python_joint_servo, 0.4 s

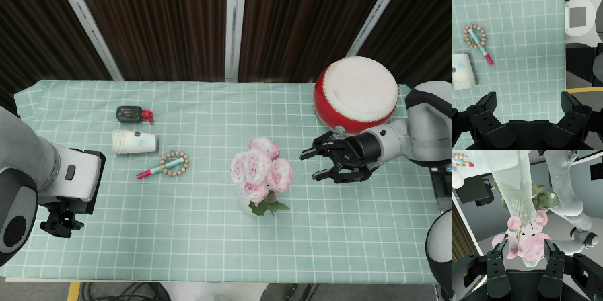R joints -28 43 7 -101 52 61 2, 465 -209 213, -40 91 12, -87 -42 26, 48. L joints 0 -40 0 -154 -1 113 46, 327 248 295, -3 -1 -100, -100 1 3, 85. Camera 227 -22 896, 35 2 -94, 8 -100 1
right.servo_j([-0.490, 0.743, 0.120, -1.759, 0.904, 1.068, 0.030])
right.gripper.move(0.048)
left.servo_j([0.000, -0.692, -0.004, -2.685, -0.014, 1.968, 0.799])
left.gripper.move(0.085)

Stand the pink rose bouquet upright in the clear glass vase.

right.servo_j([-0.498, 0.741, 0.124, -1.755, 0.909, 1.061, 0.053])
